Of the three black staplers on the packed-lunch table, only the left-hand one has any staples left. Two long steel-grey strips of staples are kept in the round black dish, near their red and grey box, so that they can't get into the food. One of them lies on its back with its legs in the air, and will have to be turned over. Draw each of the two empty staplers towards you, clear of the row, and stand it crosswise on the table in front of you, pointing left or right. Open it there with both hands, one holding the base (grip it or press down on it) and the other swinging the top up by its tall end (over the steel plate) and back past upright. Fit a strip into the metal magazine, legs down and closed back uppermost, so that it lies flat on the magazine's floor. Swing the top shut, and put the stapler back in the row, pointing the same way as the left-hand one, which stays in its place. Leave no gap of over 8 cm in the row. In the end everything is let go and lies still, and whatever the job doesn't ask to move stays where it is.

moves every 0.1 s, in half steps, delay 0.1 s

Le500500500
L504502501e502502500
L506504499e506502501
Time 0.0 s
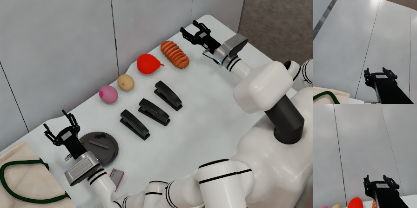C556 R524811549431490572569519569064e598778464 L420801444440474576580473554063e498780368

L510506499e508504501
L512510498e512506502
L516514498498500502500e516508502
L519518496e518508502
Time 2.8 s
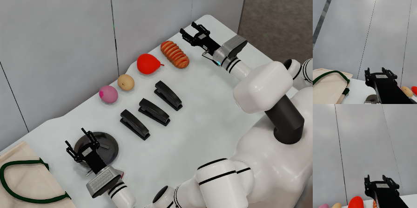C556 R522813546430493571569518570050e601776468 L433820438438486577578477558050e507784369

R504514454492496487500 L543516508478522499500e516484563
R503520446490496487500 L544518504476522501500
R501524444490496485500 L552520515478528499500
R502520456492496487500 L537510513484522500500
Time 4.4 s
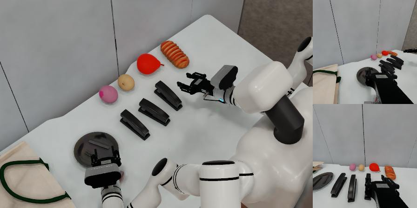C556 R519832502427537558563504577048e612769479 L456833434483534593598499518049e505777383

R491522442489496489500 L522508501486518500500
R492526436492496485500 L525512495482518502500
R490520440492496487500 L525510497484516502500
R489522442490494487500 L528512500484518500500
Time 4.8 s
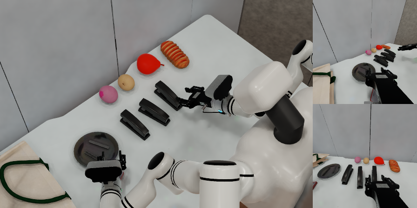C556 R517838488431549552561502579048e608770477 L462837433495546589600501505049e503774386

R489528442492494485500 L535516497480522499500e491478521
R489526446491496489500 L529512498484518500500e489476523
R487528460493496493500 L516504502488512502500
R491532477495498493500 L516506500490510503500
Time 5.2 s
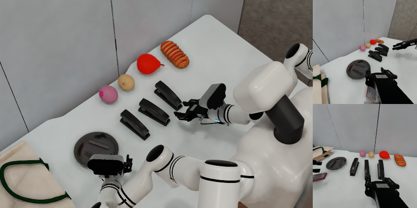C556 R516844479434558547559501581048e603772475 L467840431505557582600501493049e502771389

R493532479497498494500 L518506500492512501500
R490524481497496494500 L516506498492510499500e490484513
R492520485497496496500 L512504500494506499500e490480515
R493512491 L501498504496504501500
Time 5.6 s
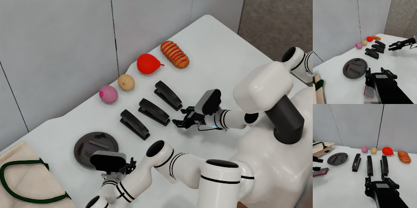C556 R514849476435562545557500582048e601773473 L470841431511561578599500487049e502769391

R497512492498500498500 L502500502
R497514492 L504502501496504499500
R495514493498498498500 L506502499496504499500e491484509
R495514491 L506500503498504502500e490482511
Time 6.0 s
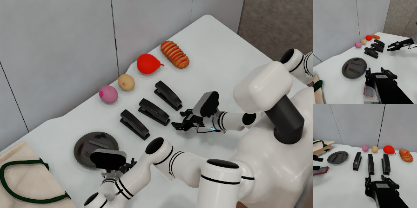C556 R514852474436563544557500582048e599773472 L472842430512563576599500484049e501768392

R495512493499500496500 L502498502498504502500
R497508494
R497502496
hold
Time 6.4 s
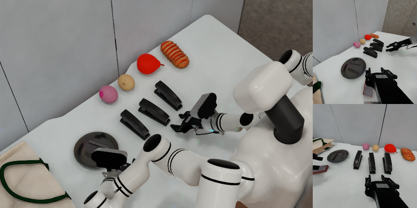C556 R513853474437564544557500582048e598773471 L472842430513564576599500483049e500766393

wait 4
R487502504
R474506511500498502500
R463508517
R463510519
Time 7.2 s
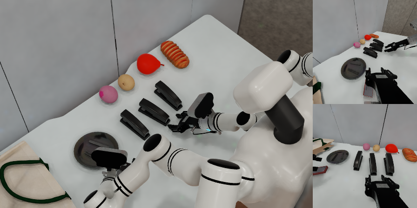C556 R509855476437564543556500583048e596773470 L472842430513564575598500483049e500766394

R470506512
R477506509
R479506509
R483504510
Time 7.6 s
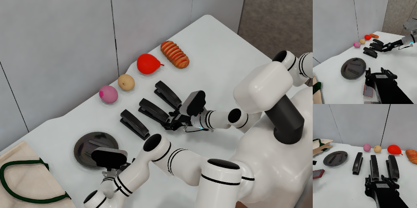C556 R504856479436564543556500583048e593772469 L472842430513564575598500483049e500766394

R485504506
R491502505
R491502505
R489504505
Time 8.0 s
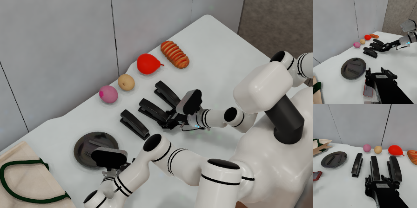C556 R502857480436564543556500583048e591772468 L472842430513564576598500483049e500766394

R489506507
R492506503
R494502503
R496500499e490494501
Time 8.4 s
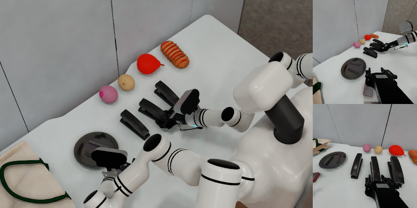C556 R500858481436564543556500583048e590772468 L472842430513564576598500483049e500766394

hold
hold
hold
hold
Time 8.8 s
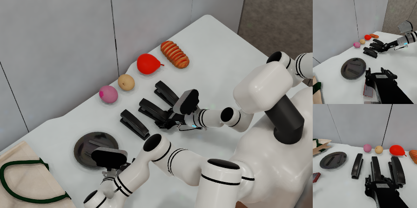C556 R500858481436564543556500583048e589772468 L472842430513564576598500483049e500766394

R502500502502500500460
R500500502502500500460
R500500500500500500465
R500500498500500500469
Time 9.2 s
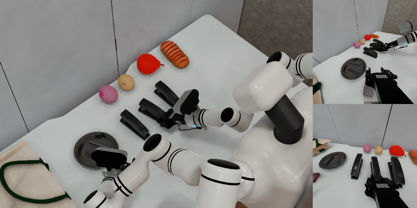C556 R500858481436564543556500583031e589772467 L472842430513564576598500483049e500766394

R500500498500500500469
R500500500500500500469
R502494498 L502500500
R504486497 L504502501
R517478492500486500490 L510504501500504500500
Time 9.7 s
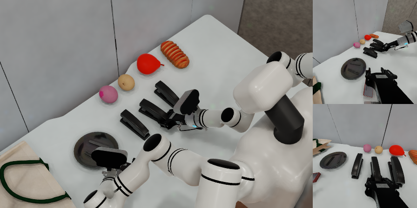C556 R500857480436564543556500583031e590770470 L472842430513564576598500482049e500766394

R528474490502474500490 L516504502500508500500e490490503
R541482493502468498490 L522506501498510498500e490488503
R547490494502466500490 L518504502498510500500
R549494492502466500490 L526508501500514500500
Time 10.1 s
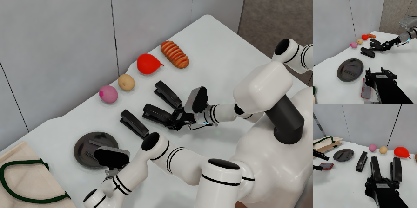C556 R507854474428564526535501594031e598766478 L476843431518565574597500476049e499765394

R549498492504464501490 L534510500500516500500
R544496488502464500490 L536512499500516498500
R546500488502464498490 L538512501500516498500e494492501
R540498485504462501490 L536512499498516500500e493490505
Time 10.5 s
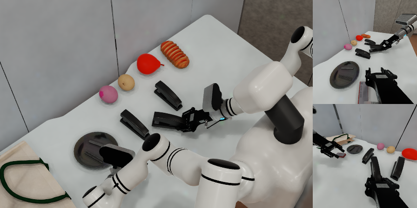C556 R516853469423564506509502600031e610761485 L483845431528564572593500464049e499765394

R538502487504462501490 L530506502498516500500
R536504485504464499490e525482511 L532508504500516500500
R535508480508462497490e477464521 L534510502500516500500
R519498478508458501490 L538512499500518498500
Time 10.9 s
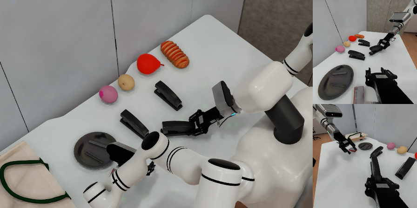C556 R525855463426566486484503599031e614757487 L489846432536564568588500453049e499764395

R502486482507458507490 L538512499500518498500
R501484478507458507490 L536512499498516500500e497492506
R500486468503460504490 L536512499498516500500e497490508
R503492464501460504490 L532508504500516500500
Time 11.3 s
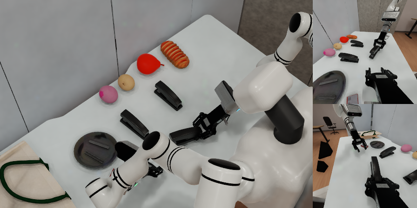C556 R528855458432565467457501590031e602751489 L497848432545564562581500442049e500764395

R503494464501460504490 L532510502500516500500
R503502464501464504490 L534510500500516500500
R500504470499472504490 L532508500500514500500
R503506478500480502490 L524506501500510500500
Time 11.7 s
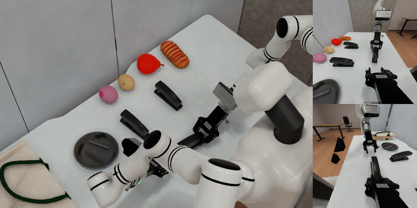C556 R530855453441565452437500578031e594752487 L503850432551564557574500433049e500764396

R500506486500490502490 L520506501500510500500e494490503
R497506492 L516506500498508500500e489488505
R499508494 L510504503500506500500
R501504496 L508502503
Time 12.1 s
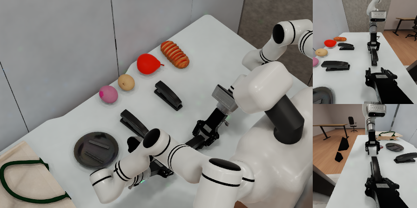C556 R530857452442564450434499575031e592754485 L507851433555564554570500429049e500763396

R501504496 L510504499500504500500
R500506498 L514506498498506500500
R500504498 L512504500
R501500496 L508502501e492490503
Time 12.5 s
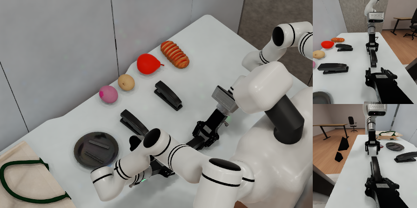C556 R530858451442564450434499575031e592755484 L508851433556564552568500427049e500763397

R500502498 L506502499500502500500e488488502
hold
hold
hold
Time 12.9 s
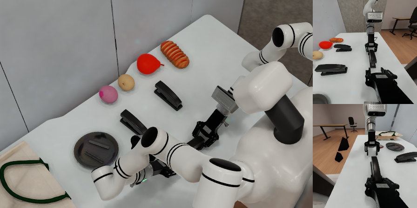C556 R530858451442564450434499575031e592756484 L509851433557565551567500426049e499761397

hold
R500500498500498500514
R500500498500498500513
R500500500500500500511
hold
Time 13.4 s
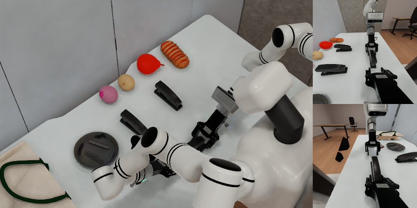C556 R530858451442564449433499575043e592756484 L509851433557564551567500426049e499761397

hold
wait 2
R496496497503500496500 L507508509
R493492495507500493500 L514516518
R483480490514498486500 L527520526
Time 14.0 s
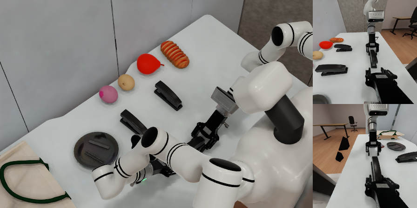C556 R530858450444566450433500575043e589751484 L510853435556565551567501426049e500762397

R477472489521500479500 L533522529
R470468486523498477500 L535518527
R474474486523498475500 L531512522
R481484491516498486500 L521506513e497494504
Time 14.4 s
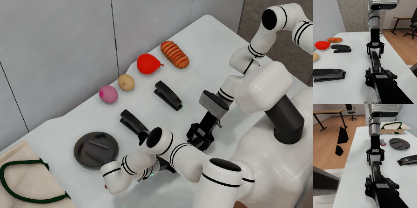C556 R525853446457582461434501575043e579737483 L516856440556565551567500426049e502763398

R481490487513496490500 L513506508e490492501
R486498486514498484500 L501506506
R479494477512496487500 L503504506
R486498482511496491500 L506504503
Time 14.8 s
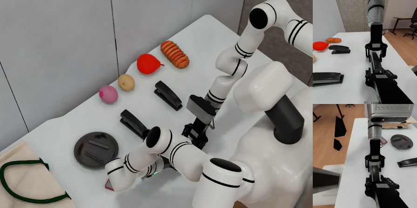C556 R521852444465588469434500575043e568728475 L517857442556565551567500426049e502762398

R490500485509498491500 L506504501
R492502487509498491500 L506502499
R486500484509496493500 L504502499e488494498
R491500489505496495500 L504502499e484492496
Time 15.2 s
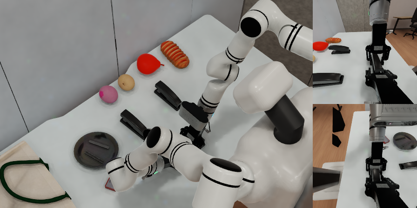C556 R520852442471592475434500575043e561724466 L519858442557564551567500426049e502762398

R491500489504496497500 L494500499
R491500491505498495500
R493500491
R497500494 L504502499
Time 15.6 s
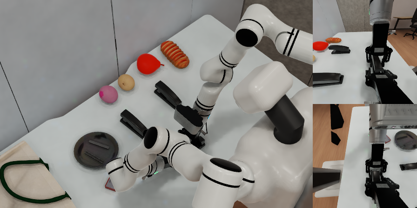C556 R519852441474594477434500575043e557723459 L518858442556564552567500426049e501761398

R501500496
hold
hold
hold
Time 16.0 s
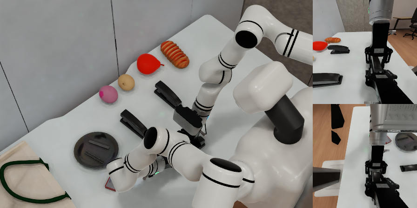C556 R518852441474594477433500574043e556723458 L518858442557564551567500426049e501761398

hold
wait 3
R500500500500500500481 L500500500500500500460
R500500500500500500481 L500500500500500500460
R500500500500500500488 L500500500500500500465
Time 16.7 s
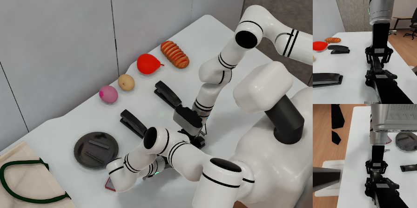C556 R518852441474594477433500574028e556723458 L518858442557564551567500426031e501761398

L498500502500500500470
L498500502500500500470
L498500500500500500470
R504486501497500504506
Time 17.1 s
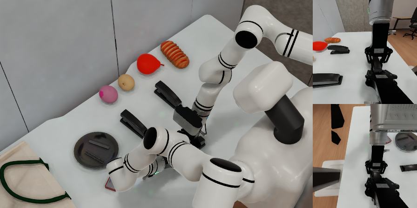C556 R518852441475594477433500574028e557722460 L519858442557564551567500426031e501761398

R506472503495500507500
R511458511491502509500
R514452516489504511500
R521452521489504511500
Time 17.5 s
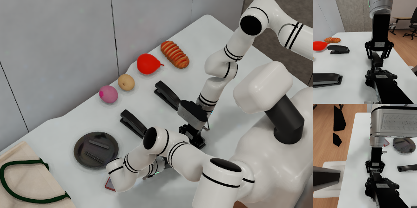C556 R520845442468591473432498573029e563719468 L519858442557564551567500425031e500761398

R525454523487504510500 Le488492498
R531460528487502510500 Le486490498
R532462530489502511500 L496500499
R536470533489504511500
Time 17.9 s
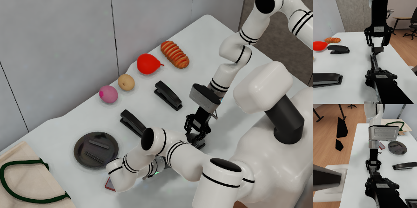C556 R524837446462586466432499573028e573715479 L518858442557564551567500426031e499760398

R540476536489502511500
R542484536489502511500
R541490538489502511500
R543498540489502511500
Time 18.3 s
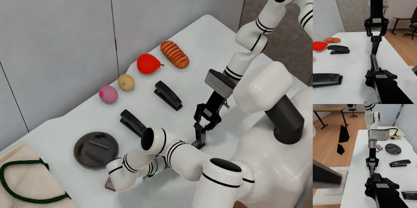C556 R533832454454579459432500574028e586717488 L518858442557564551567500426031e499760398

R543504540490502511500 Le486492496
R543514538490502511500 Le484492496
R541518538491502509500
R529516526494502503500
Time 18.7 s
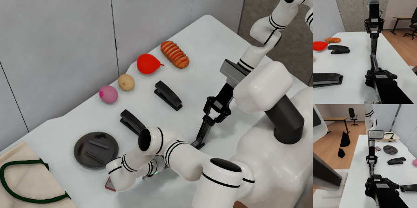C556 R539833460448572454432499574028e594722492 L518858442557565551567500426031e497759398

R520516515496502503500 L504500499
R519518513495502505500 L504500499
R522520517496502503500 L504500501
R518520515496500503500
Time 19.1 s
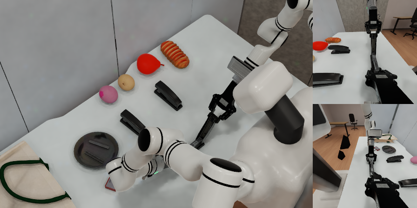C556 R544836464445568451433499574028e599729494 L518858442557565551567500426031e497759398

R513514508
R511514508 Le489494494
R511514508498500500500 Le487494494
R511516508498500502500
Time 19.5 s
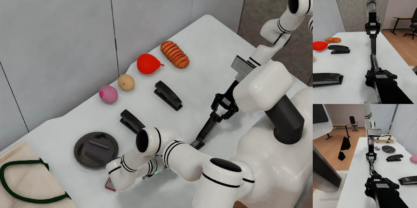C556 R545837466444565449433499574028e601734494 L518858442557565551567500426031e496758397

R511518508498502502500
R511514508
R508510503
R502506500
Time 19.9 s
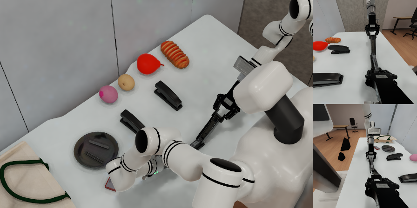C556 R547840467443564449433499574028e602737493 L518858442557565551567500426031e496758397

R500504500
hold
hold
hold
hold
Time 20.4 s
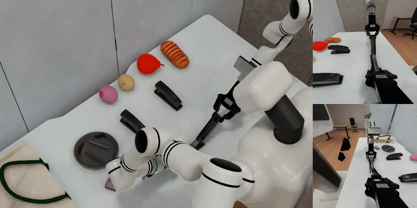C556 R547840467443564449433500574028e602738493 L518858442557565551567500426031e495758397

hold
L500500500500500500514
L500500500500500500514
L500500500500500500511
hold
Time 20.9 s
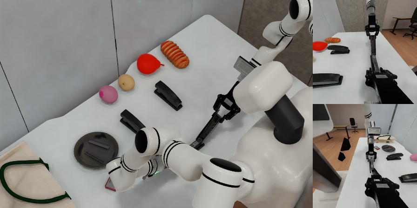C556 R547840467443564449433500574028e602738493 L518858442557564551567500426043e495758397

hold
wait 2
L493484495500496500500
L487470490498490500500
L475450493496482499500
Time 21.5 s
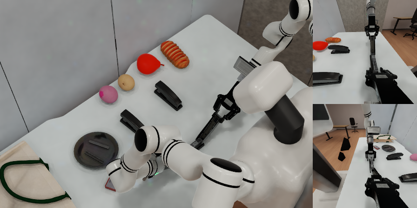C556 R547840467443564449433500574028e602738493 L518856440556565552568499427043e495755398

L465438493496476499500
L453456506496468499500
L448480515496464499500
L448494515494462499500
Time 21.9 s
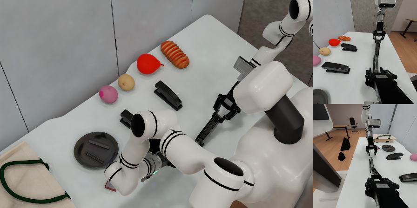C556 R547840467443565449433500574028e602738493 L509848440544566561583496445043e493745402

L448496513494462499500
L448496513494462501500
L446496513494462501500
L448494515494462499500
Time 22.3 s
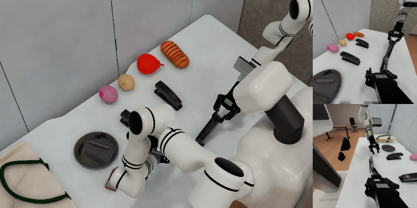C556 R547840467443565449433500574028e602738493 L499847442526569567595493470043e492742403

L448496513494462499500
L448496513494462499500e514482516
L448496513492462499500e518480516
L454496512492464501480
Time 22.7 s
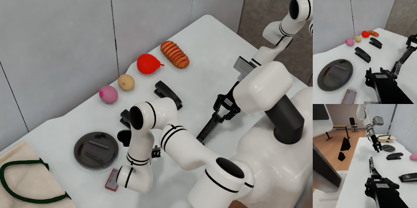C556 R547840467443565449433500574028e602738493 L488847444507573568600491499043e493738405

L454496512494464501480
L448494513494462499488
L448494513494462499500
L450494514494462501500
